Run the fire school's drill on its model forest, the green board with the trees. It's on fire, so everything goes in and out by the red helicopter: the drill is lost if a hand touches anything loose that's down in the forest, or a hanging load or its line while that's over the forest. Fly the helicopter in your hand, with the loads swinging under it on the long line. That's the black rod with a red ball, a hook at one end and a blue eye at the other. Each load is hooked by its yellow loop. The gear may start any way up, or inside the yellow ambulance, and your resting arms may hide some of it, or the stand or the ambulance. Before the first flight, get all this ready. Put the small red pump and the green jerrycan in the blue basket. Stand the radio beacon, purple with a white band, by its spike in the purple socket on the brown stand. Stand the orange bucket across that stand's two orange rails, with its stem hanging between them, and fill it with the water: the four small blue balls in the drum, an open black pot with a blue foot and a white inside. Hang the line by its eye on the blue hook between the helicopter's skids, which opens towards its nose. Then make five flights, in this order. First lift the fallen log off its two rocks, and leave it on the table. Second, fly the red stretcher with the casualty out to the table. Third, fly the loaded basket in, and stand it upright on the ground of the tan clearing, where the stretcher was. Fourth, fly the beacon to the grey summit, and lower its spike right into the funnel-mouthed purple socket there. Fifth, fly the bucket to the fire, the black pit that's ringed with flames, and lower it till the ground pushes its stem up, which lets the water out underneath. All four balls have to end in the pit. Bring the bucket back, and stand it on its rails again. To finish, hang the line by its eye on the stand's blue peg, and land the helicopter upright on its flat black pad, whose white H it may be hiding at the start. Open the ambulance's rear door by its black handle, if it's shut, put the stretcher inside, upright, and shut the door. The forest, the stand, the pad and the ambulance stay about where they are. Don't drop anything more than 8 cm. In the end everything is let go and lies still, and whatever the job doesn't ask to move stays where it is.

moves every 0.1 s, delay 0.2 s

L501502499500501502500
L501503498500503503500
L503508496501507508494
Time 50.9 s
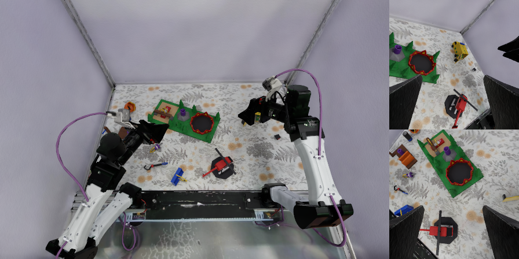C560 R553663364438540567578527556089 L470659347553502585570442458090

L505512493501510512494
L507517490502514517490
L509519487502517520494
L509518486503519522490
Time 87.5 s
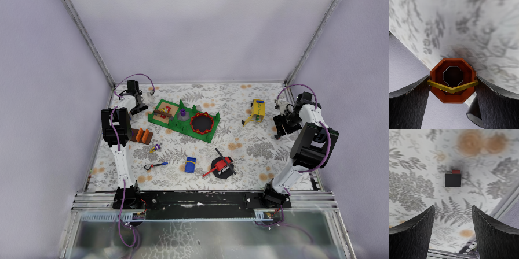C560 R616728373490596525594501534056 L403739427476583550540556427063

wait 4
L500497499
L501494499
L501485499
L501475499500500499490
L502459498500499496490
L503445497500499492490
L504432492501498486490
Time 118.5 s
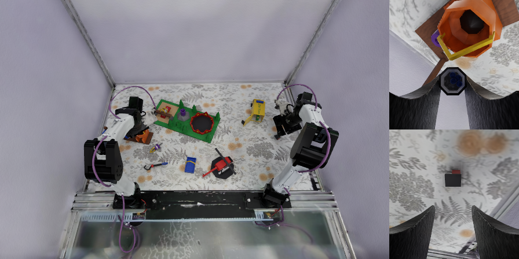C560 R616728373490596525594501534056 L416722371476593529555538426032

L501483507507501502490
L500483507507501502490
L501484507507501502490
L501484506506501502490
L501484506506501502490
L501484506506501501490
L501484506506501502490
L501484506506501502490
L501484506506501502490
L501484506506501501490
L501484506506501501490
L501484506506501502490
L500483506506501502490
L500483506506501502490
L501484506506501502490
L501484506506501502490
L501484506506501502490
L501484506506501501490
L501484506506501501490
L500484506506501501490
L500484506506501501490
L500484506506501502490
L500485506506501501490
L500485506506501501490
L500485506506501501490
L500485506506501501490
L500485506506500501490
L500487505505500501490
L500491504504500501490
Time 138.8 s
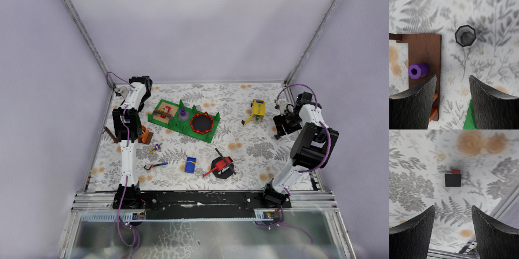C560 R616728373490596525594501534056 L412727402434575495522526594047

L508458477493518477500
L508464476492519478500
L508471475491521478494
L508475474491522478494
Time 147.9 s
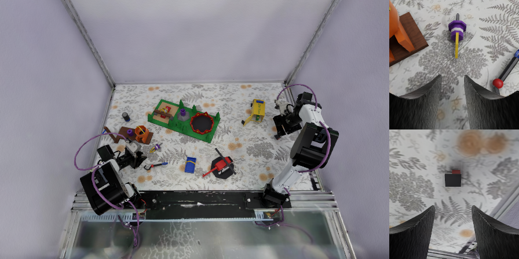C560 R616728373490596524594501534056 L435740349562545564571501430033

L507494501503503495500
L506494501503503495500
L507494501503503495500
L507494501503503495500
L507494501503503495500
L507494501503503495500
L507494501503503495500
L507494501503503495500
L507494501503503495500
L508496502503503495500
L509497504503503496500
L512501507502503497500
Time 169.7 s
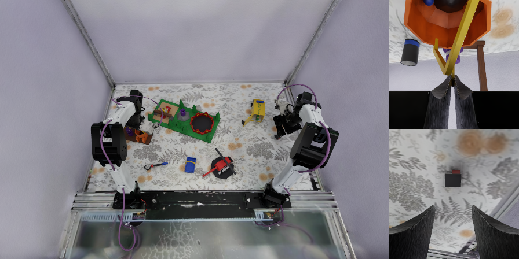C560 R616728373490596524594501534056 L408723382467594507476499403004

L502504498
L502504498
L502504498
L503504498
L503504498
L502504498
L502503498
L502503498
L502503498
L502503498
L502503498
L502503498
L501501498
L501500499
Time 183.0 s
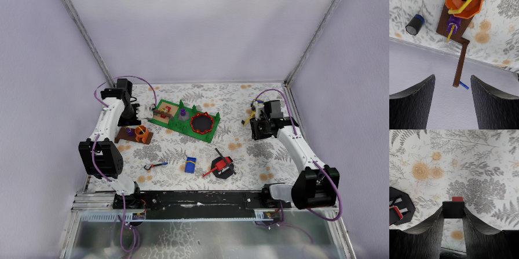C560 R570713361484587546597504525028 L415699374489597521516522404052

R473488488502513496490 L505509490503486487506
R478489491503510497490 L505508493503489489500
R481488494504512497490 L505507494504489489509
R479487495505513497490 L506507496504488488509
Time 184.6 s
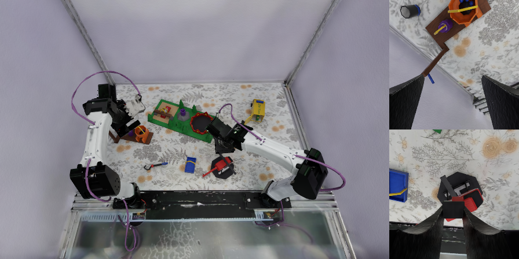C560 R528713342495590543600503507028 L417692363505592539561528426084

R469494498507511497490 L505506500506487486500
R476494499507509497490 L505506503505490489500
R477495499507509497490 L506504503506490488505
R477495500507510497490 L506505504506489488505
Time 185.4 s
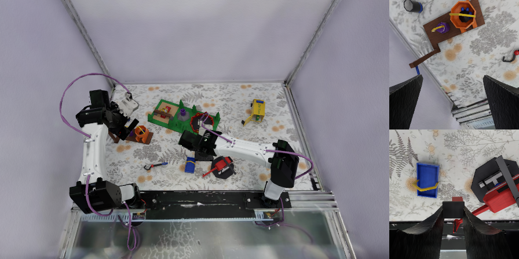C560 R507717334500591542600502497028 L419689358509585551579525445088

R474498500508509497490 L504503503507488486500
R476508499508507497490 L505500502509485484500
R483514500507507497490 L506499502510484483500
R493509505508506497490 L506501504508487486500
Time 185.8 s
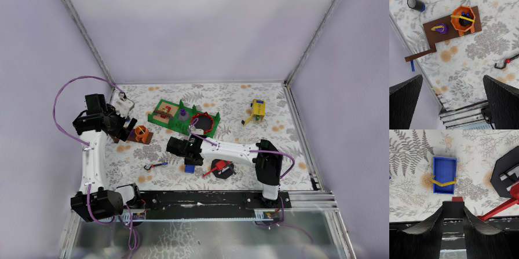C560 R497720331502591542600502491028 L420687356509581558587522456088

R497509511508505498490 L505500506508487486500
R498507513509503499490 L504501507507488486500
R499509513509502500490 L503503507507488486500
R502510512509501498490 L502503508506491489500
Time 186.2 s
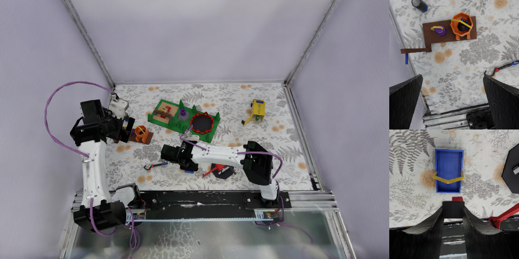C560 R495726329505591541599500487028 L421684353508575566594515471088

R505513511508501497490 L503503509506493490500
R505511511508501496490 L502503510505494491500
R505510511508501497490 L501505510504494491500
R506510510508501496490 L501504510504494492500
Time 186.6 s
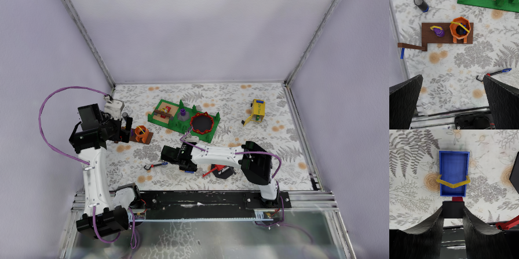C560 R494730330504591541599502487028 L422683351507571570598509480088

R507509510508501496490 L501504510504494492500
R506508510508501496490 L501504510505494492500
R507508510508501496490 L500504510505494493500
R507505510508501496490 L499505511504496494500
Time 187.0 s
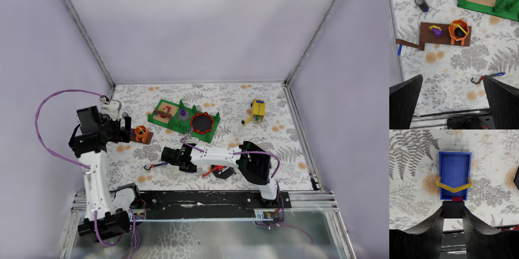C560 R494733330504591542599502487028 L423682350506568573599505487088

R507503510507501496490 L498506512503498495500
R507501510507501496490 L498507514502499497500
R507500510507501496490 L498508514501500497500
R508500510507501496490 L499508514
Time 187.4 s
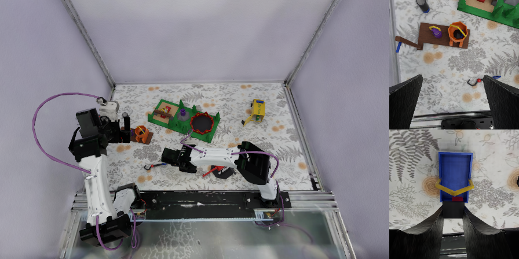C560 R493734330504591542599502486028 L423681350505566575600503491088

R508500510507501496490 L499508514
R508500510507501496490 L499508514
R509500509507501495490 L499508514
R509500509507501495490 L499508514
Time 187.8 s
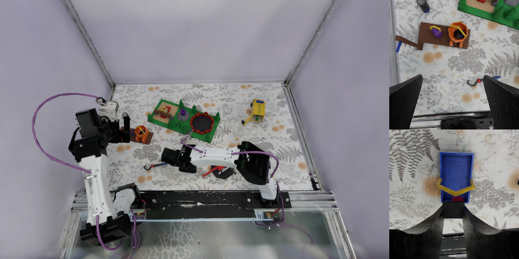C560 R493734330503591542599502486028 L423681350505566575600502491088

R509500509507500495490 L499507512
R508499508506500496490 L499503509
R508499507506500496490 L499500506
R507499507506500496490 L500497504
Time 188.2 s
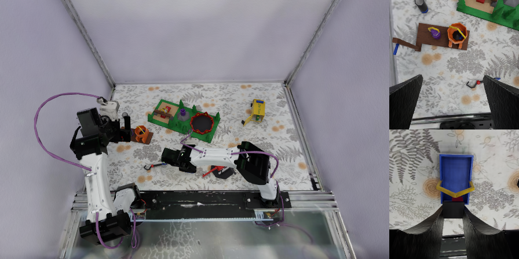C560 R493735331504590543599502486028 L423684352507567574600500491088

R507499507506500496490 L500497503
R506498507506500496490 L500498502
R506498507506500496490 L500498502
R506498507505500497490 L500498502
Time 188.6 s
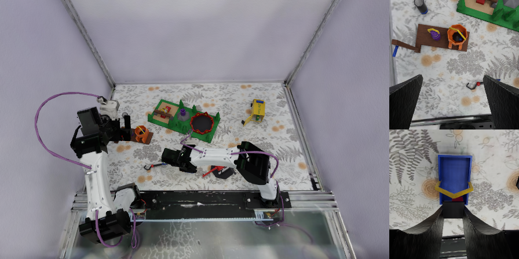C560 R494735331505590543599502486028 L423684353507567574600500491088

R506499507505500497490 L500498502
R506499507505500497490 L500498502
R506498507505500497490 L500498502
R506498507505500496490 L500499501
R507498507505500496490 L500499501
R506498507505500496490
R506498507505500496490
R506498507505500497490
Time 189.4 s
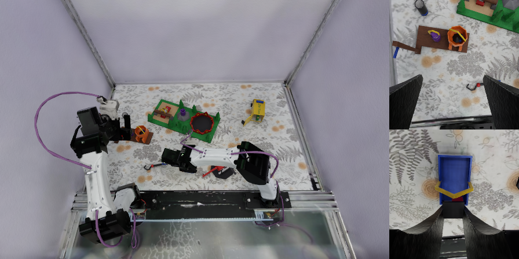C560 R494735331505590543599502486028 L423683353507566575600500490088

R506498507505500497490
R506498507505500497490
R506498507505500497490
R506498507505500497490
R506498506505500497490
R505498505504500497490
R504498503503500498490
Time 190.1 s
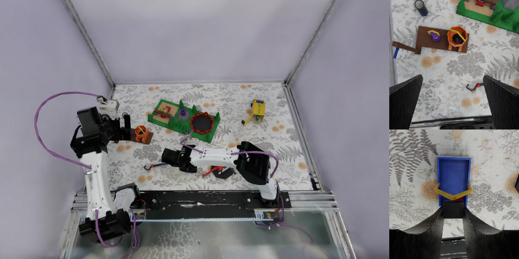C560 R494735331505589545599501486028 L423683353507566575600500490088

R502498501
R502498500
R502499500
R502499500
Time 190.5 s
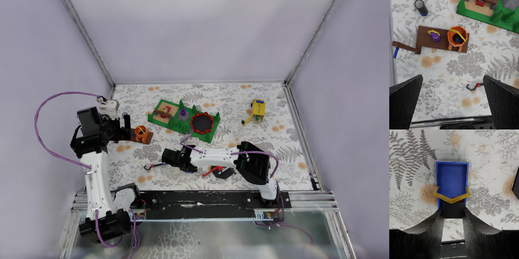C560 R495735332506588547599500486028 L423683353507566575600500490088

R502499499
R502499499
R502499499
R502499499
R502499500
R502499499
R502499500
R502499500
R502499500
R502499500
R502499500
hold
R501501499
R500504499
R499507499
R499509499
R498511499501501499490
R497512500
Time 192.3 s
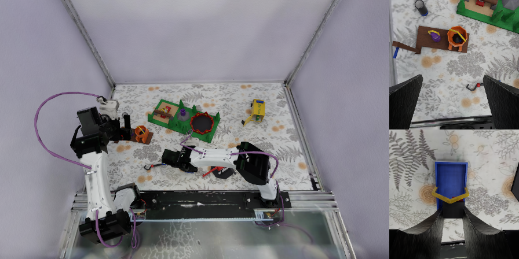C560 R495735332507588548599499486028 L423683353507566575600500490088

R496513500
R495509501
R496506501
R496504501
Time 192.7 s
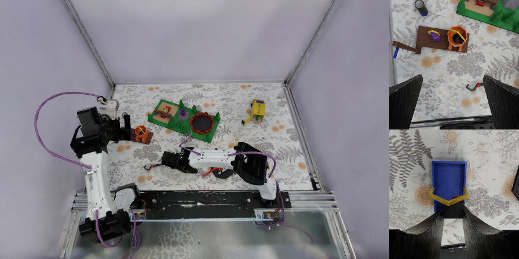C560 R496738332509587548599497486028 L423683353507566575600500490088

R496503501
R496503501
R496503501
R496503501
R496503501
R497503501
R497502501
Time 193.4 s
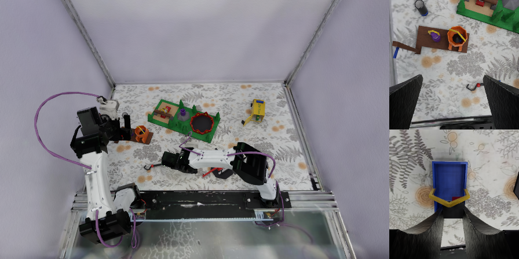C560 R495738332509587548599498486028 L423683353507566575600500490088

R498501500
hold
hold
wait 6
R500500500500500500514
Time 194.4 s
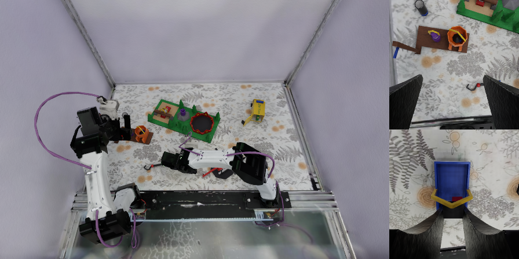C560 R495739332508587549599499485028 L423683353507566575600500490088

R500500500500500500510
R500500500500500500509
hold
hold
hold
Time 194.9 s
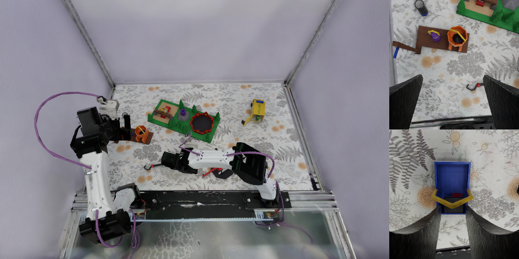C560 R495739332508587549599499485038 L423683353507566575600500490088

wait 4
R500497500
R500493499
R499483497
R498473495
R500461496501500500500
R502450498503500501500
R517446507506501501500
R530442514508501501500
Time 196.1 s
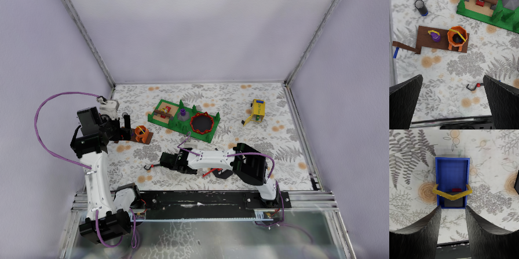C560 R494735331510587549599497486038 L423683353507566575600500490088

R538445521510501502500
R544454524511501500500
R549466528510501496500
R537477522507500496500
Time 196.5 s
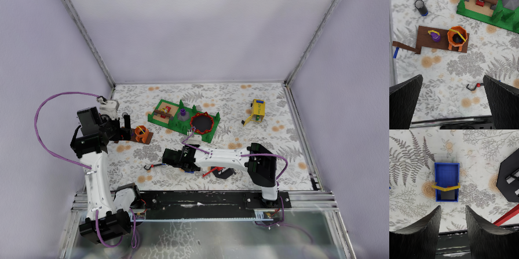C560 R501721333507583556599502485038 L423683353507566575600500490088

R535479521507499496500
R537478521508499496500
R542475525510500497500
R531476523509500499500
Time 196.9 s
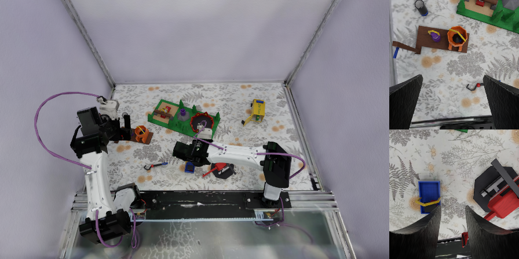C560 R511717339511579560599499484038 L423683353507566575600500490088

R531478524510499500500
R532482525510499500500
R540485528511499499500
R529484524509499500500
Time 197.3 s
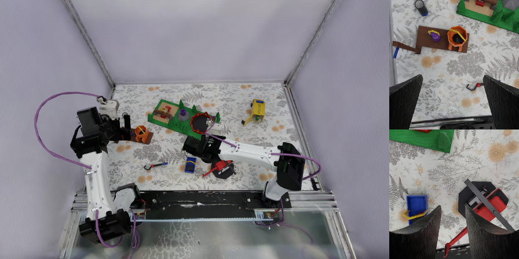C560 R522713345514574566598497483038 L423683353507566575600500490088

R527484525510498500504
R527487526511498500500
R537491529511499499500
R529488525510499500500
